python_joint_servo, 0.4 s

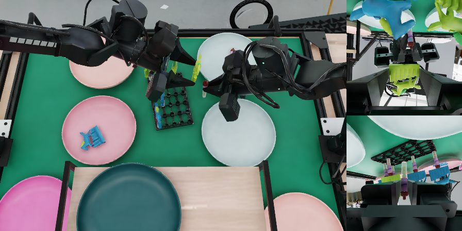R joints -26 81 30 18 -12 4, 133 -108 100, 17 83 -53, -94 30 17, 10. L joints 25 110 71 15 34 10, 134 -61 169, -20 -92 -35, 98 -18 -8, 54. Camera -220 -14 749, 39 -1 -92, -1 -100 0
right.servo_j([-0.452, 1.415, 0.528, 0.308, -0.215, 0.064])
right.gripper.move(0.010)
left.servo_j([0.441, 1.925, 1.247, 0.255, 0.594, 0.174])
left.gripper.move(0.054)

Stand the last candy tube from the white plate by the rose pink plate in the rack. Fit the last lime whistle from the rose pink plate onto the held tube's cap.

right.servo_j([-0.481, 1.426, 0.546, 0.321, -0.273, -0.050])
right.gripper.move(0.000)
left.servo_j([0.450, 1.972, 1.268, 0.341, 0.637, 0.176])
left.gripper.move(0.013)
